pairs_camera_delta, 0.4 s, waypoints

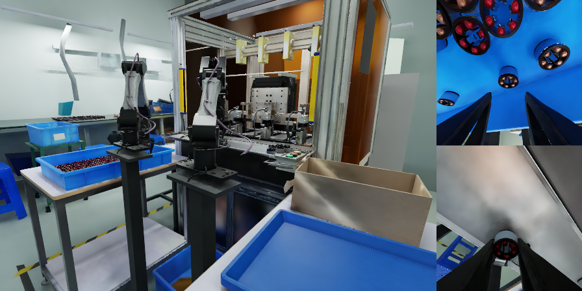R 1 -43 1159, -1 96 28, 100 -1 10, 33. L -392 53 1246, 9 100 -4, 94 -7 32, 49. Camera 376, 0 -98 -21

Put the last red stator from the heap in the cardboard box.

R: position x=+14 y=-66 z=-27 rotation rx=+0.4 ry=-0.2 rz=-0.1 grip=-33 | L: position x=+0 y=-68 z=-16 rotation rx=+0.1 ry=-0.2 rz=+0.1 grip=+1
